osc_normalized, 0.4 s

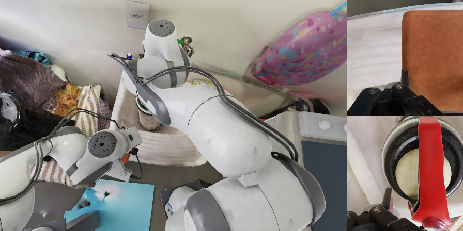R 502 -275 226, 0 0 -100, -74 67 0, 87. L 298 -94 120, 12 -8 -99, 54 84 0, 64. Camera 146 -153 983, 26 -20 -94, -25 -96 14

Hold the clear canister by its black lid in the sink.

[0.005, 0.005, -0.143, 0.005, 0.011, -0.008, -0.99, -0.001, -0.006, -0.002, -0.005, 0.001, 0.000, 0.45]
